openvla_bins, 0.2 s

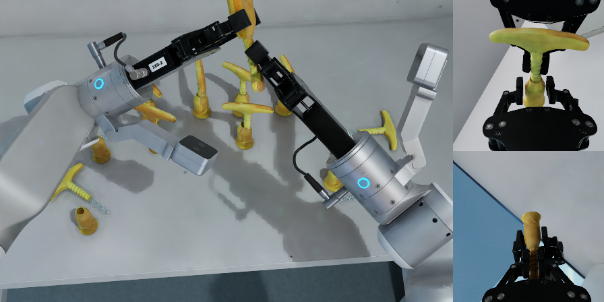R 34 -102 620, -69 -72 -7, 12 -20 97, 10. L 15 -134 617, 84 -38 -38, 31 -25 92, 29. Camera 870, 1 -52 -85

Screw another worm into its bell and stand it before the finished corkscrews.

127 127 128 120 103 124 0 128 128 128 128 128 128 0
